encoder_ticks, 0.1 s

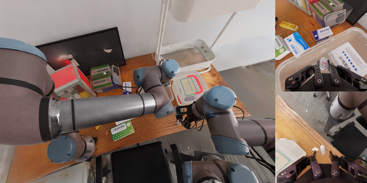R joints 99 -119 140 -110 -90 -53, 235 -216 137, 0 0 -100, -89 46 0, 52. L joints 27 -71 100 -105 -79 38, 397 12 101, 6 29 -95, 98 -20 0, 31. Camera 73 1 755, 44 11 -89, 14 -99 -6
3169,691,3638,797,1022,1440,52,2356,1238,3191,849,1149,2483,31

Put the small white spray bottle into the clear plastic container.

3169,691,3638,797,1022,1440,52,2355,1241,3194,845,1149,2482,0
